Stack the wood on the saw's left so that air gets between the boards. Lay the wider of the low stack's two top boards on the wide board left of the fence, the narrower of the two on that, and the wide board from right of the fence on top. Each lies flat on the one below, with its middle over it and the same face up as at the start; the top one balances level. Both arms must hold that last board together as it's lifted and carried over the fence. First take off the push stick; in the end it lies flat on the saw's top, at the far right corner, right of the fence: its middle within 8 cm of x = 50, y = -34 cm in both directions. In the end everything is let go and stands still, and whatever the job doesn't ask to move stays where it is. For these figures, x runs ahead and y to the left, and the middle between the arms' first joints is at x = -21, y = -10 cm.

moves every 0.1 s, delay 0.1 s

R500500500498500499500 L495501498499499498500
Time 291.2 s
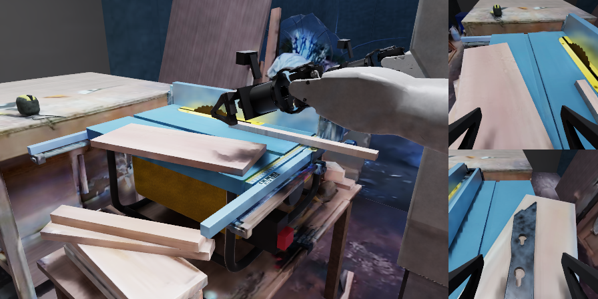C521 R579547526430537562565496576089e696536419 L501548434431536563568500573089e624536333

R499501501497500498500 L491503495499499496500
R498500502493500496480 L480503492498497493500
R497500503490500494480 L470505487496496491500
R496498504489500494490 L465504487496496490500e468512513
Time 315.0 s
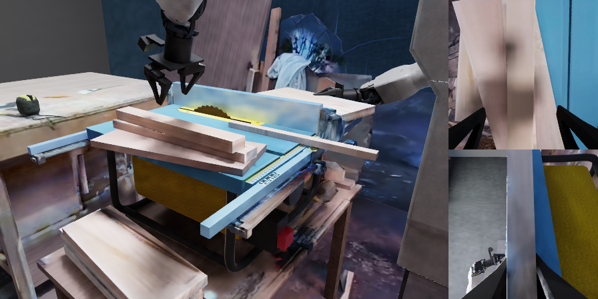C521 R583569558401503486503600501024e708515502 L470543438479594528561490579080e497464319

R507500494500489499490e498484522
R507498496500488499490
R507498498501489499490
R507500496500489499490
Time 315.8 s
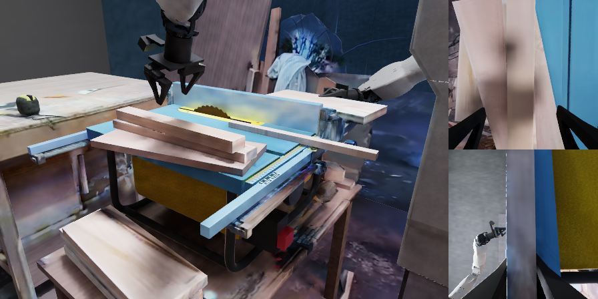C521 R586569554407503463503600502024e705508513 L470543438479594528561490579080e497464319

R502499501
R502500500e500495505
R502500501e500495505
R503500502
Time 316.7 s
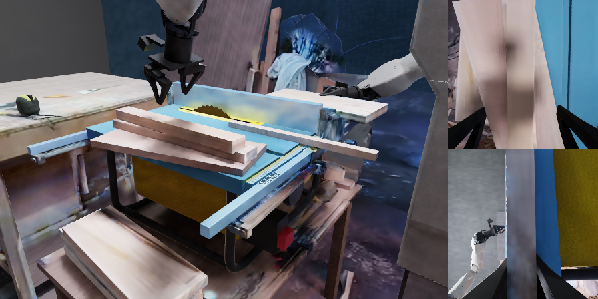C521 R587569554408504462504600502024e705506515 L470543438479594528561490579080e497464319

hold
hold
R500500500500499501490
R501500499500498501490
R501499499499496501490
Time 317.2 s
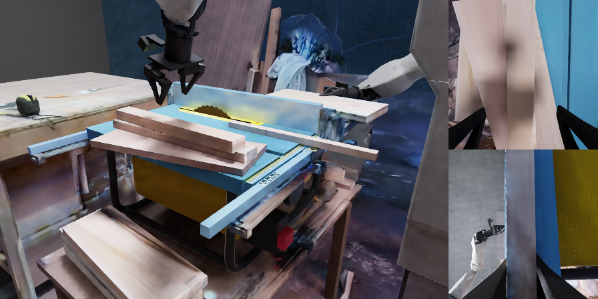C521 R587569554408504462503600502024e704506515 L470543438479594528561490579080e497464319

R501499499499495501490e492493511
R502499498499493502490e489492514
R503497500500492502490
R502497503501493501490
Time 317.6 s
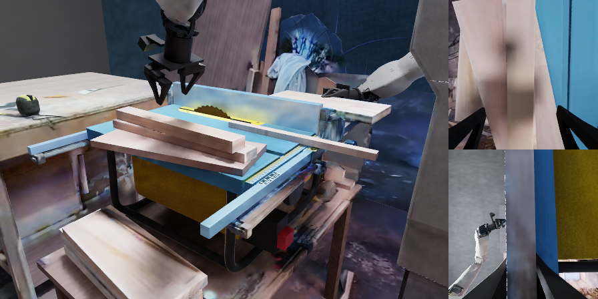C521 R589570553412502453502600500024e701504518 L470543438479594528561490579080e497464319

R501498502501495501490
R499499501500497502537
R499499500500498502537e493494509
R501499498500500502532e499490509
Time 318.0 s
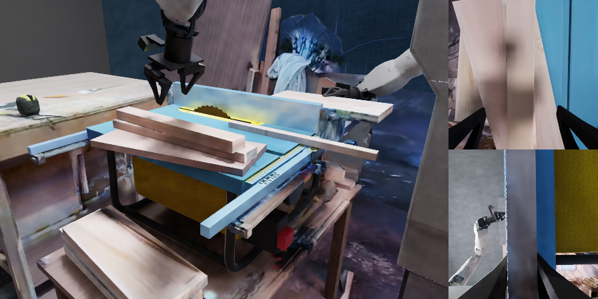C521 R590570553414500449501600499049e700503520 L470543438479594528561490579080e497464319

R504498499502501501512
R514493499503503501500
R525499489502504500500
R534504481501504499500
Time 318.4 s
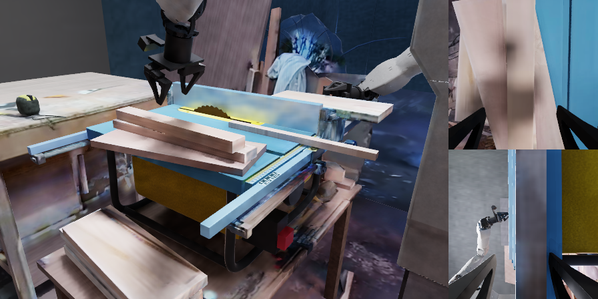C521 R593567551412500452499600500060e704499521 L470543438479594528561490579080e497464319

R537507477501504498500
R527504484501503499500
R526500486501503500500
R527499485502504500500e521477500
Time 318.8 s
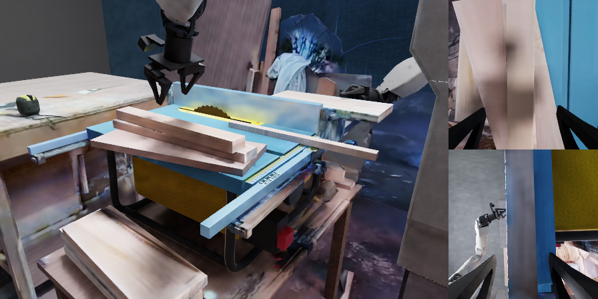C521 R605570545410502457502600500060e715491520 L470543438479594528561490579080e497464319

R524499485501503500500
R527503486502503498500
R523501489502504500500
R521499486501502500500
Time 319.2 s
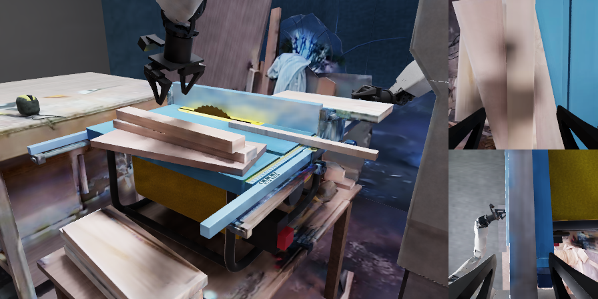C521 R614569539408503461503600501060e720485520 L470543438479594528561490579080e497464319

R516501491
R513501493501502500500
R511500494
R511499493
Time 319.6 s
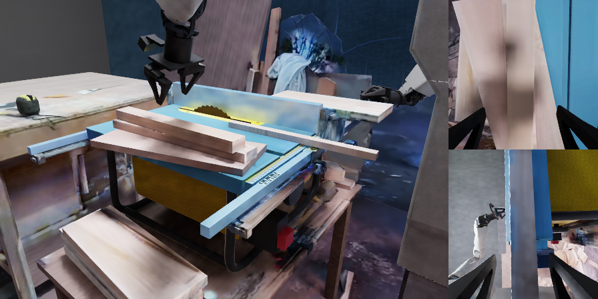C521 R619569536407504464504600500060e724480520 L470543438479594528561490579080e497464319

R510501494502501500500
R508500495
R507500496
R507501496501501501500
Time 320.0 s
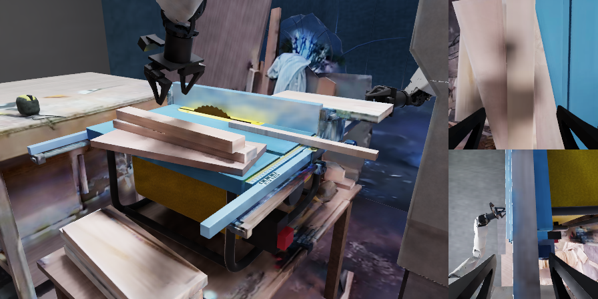C521 R622569534407505464504600501060e725478520 L470543438479594528561490579080e497464319

R507501496
R506500496
R504500498
hold
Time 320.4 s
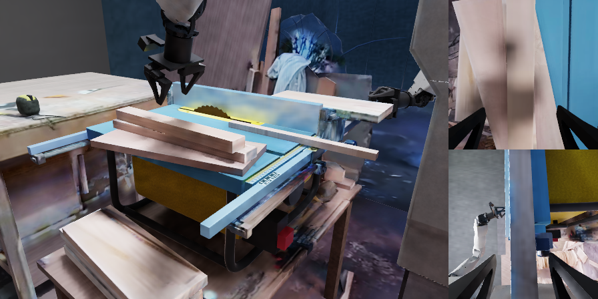C521 R624569533406504465504600501060e726477520 L470543438479594528561490579080e497464319

hold
hold
hold
hold
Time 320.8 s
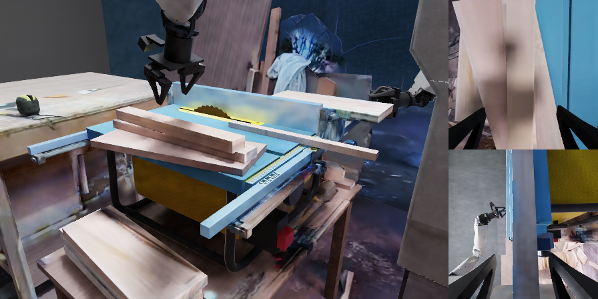C521 R624569533406504465503600502060e726477520 L470543438479594528561490579080e497464319

R499501498500501500500 L505499504502499500500
R498501498 L511498507503499499500
R496501496 L522497513505499498479
R493502495 L530497517507499496479
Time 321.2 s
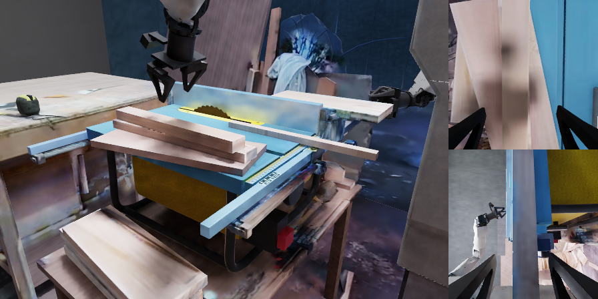C521 R624569533406504466504600502060e726477520 L472541441478592532559486579070e497465319

R494501496 L527499514506499497489
R494501497 L527498515506499497500
R494500498 L529497518507499496500
R494501498 L534496520508499495500
